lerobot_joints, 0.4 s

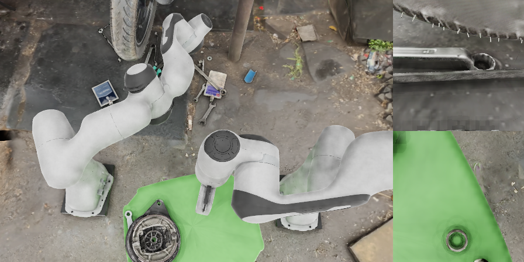R joints 71 -38 28 -148 18 115 52, -81 -46 355, 1 5 -100, 98 -17 0, 41. L joints 117 -84 -120 -64 -28 107 -62, 655 163 25, 4 64 -77, 100 -6 0, 25. Camera -308 -11 1187, 42 1 -91, 6 -100 2
{"right_j1.pos": 71.2, "right_j2.pos": -37.7, "right_j3.pos": 28.2, "right_j4.pos": -147.7, "right_j5.pos": 17.9, "right_j6.pos": 115.3, "right_j7.pos": 52.2, "right_grip.pos": 52, "left_j1.pos": 117.3, "left_j2.pos": -84.3, "left_j3.pos": -120.3, "left_j4.pos": -63.7, "left_j5.pos": -27.7, "left_j6.pos": 107.2, "left_j7.pos": -61.8, "left_grip.pos": 32}

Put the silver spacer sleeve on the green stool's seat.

{"right_j1.pos": 71.2, "right_j2.pos": -37.7, "right_j3.pos": 28.2, "right_j4.pos": -147.7, "right_j5.pos": 17.9, "right_j6.pos": 115.3, "right_j7.pos": 52.2, "right_grip.pos": 52, "left_j1.pos": 107.7, "left_j2.pos": -77.8, "left_j3.pos": -118.8, "left_j4.pos": -76.5, "left_j5.pos": -27.9, "left_j6.pos": 108.0, "left_j7.pos": -60.7, "left_grip.pos": 0}
